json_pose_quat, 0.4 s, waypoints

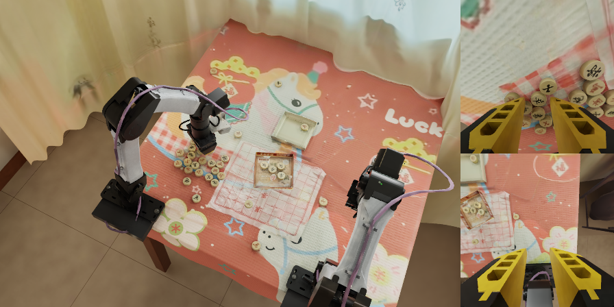R 190 -312 226, 33 -1 -94, -1 -100 0, 34. L 270 210 29, 3 1 -100, -51 -86 -2, 37. Camera -367 -210 1223, 46 23 -85, 44 -90 0
{"right": {"position": [0.190, -0.312, 0.226], "rotation": [0.002, 0.986, -0.003, 0.166], "gripper": 0.034}, "left": {"position": [0.270, 0.210, 0.029], "rotation": [0.006, -0.965, 0.262, -0.012], "gripper": 0.037}}

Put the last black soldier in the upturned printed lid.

{"left": {"position": [0.266, 0.212, 0.020], "rotation": [0.010, -0.965, 0.262, 0.007]}}
